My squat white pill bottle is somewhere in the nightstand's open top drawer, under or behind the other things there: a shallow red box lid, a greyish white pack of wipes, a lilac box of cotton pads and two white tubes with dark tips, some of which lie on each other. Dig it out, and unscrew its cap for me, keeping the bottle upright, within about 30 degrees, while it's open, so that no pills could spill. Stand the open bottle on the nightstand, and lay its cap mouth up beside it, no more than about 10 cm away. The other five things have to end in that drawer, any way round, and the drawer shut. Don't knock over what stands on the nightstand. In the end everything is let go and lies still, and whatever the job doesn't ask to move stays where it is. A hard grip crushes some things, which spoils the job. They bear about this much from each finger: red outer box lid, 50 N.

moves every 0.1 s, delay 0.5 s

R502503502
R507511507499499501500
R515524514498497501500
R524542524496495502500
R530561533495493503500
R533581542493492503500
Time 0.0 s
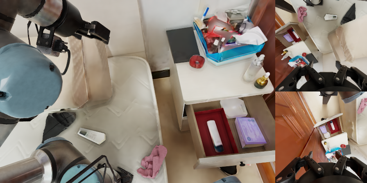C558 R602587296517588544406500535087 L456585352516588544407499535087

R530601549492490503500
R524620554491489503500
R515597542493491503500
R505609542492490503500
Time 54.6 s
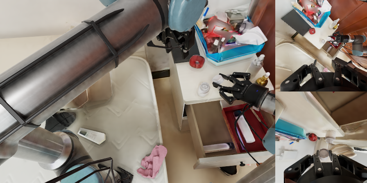C558 R557659355433524570440537429042 L516610350517597482567476430061

R500500500568476432490
R500500500569475430490
R500500500571475429490
R500500500572474427490
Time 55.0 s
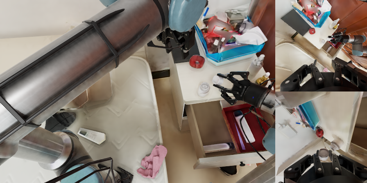C558 R557659355433524570482586453042 L516610350517597482567476430061

R500500500574474426490
R500500500576473424490
R500500500577473422490
R503504501562477435490
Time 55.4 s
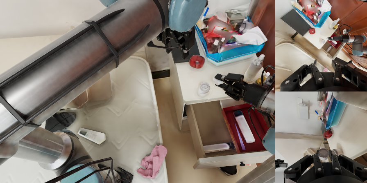C558 R557659355433524570533594499042 L516610350517597482567476430061

R506509503547481448490
R509514505531486460490
R512518506517491473490
R510516505507495484490
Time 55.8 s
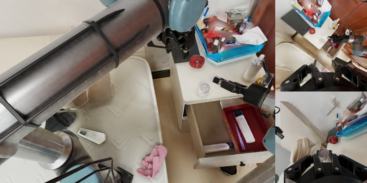C558 R557659355433524570570550550042 L516610350517597482567476430061

R510517506501498490490
R510518506498499493490
R510519506497500495490
R511520507496500495490
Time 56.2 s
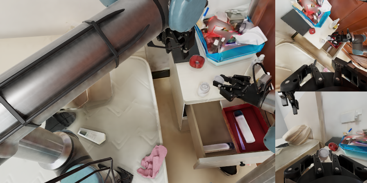C558 R559661355433527569573507568042 L516610350517597482567476430061

R511521507495500495490
R511521507495500495490
R511520506495500496490
R509516505496500496490
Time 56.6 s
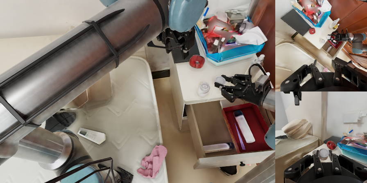C558 R562666357435533568572500569042 L516610350517597482567476430061

R506515504497500497490
R504515503
R502515502
R501514502
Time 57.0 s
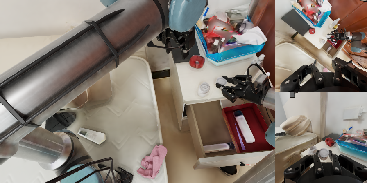C558 R564671358436538567572500569042 L516610350517597482567476430061

R500514502
R500512501
R500512501
R500510501
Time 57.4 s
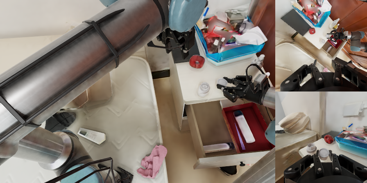C558 R566674359437541566572500569042 L516610350517597482567476430061

R499509501
R499508501
R499508501
R500507501
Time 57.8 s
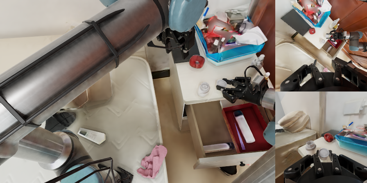C558 R566677360437541566572500569042 L516610350517597482567476430061

R500507501499500500490
R500506501
R500505500
R499505500
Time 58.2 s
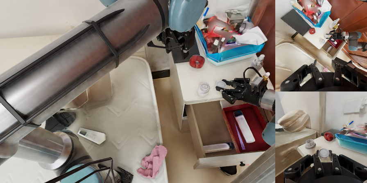C558 R566679360437541566572500569042 L516610350517597482567476430061

R499505500
R499504500
R500504501
R500504501
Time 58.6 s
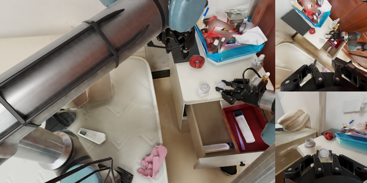C558 R566681360437541566572500569041 L516610350517597482567476430061

R500504501
R500505500
R499505500
R499504500
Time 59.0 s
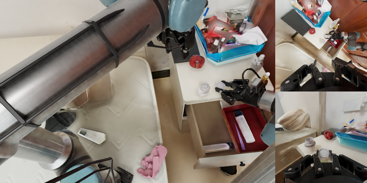C558 R566682360437542566572500569041 L516610350517597482567476430061

R499503500
R500502500
hold
hold
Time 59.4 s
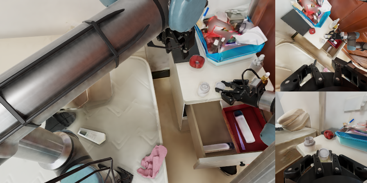C558 R566683360437542566572500569041 L516610350517597482567476430061

hold
hold
R500500500500500499518
R500499500500500499518
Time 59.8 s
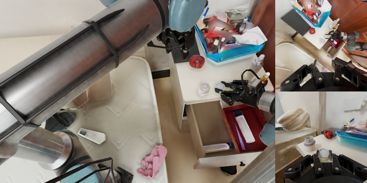C558 R566684360437542566572500569041 L516610350517597482567476430061

R501499499500500499518
R501498499500500500518
R505491494500500500518
R510484489
R518474482
R524465476
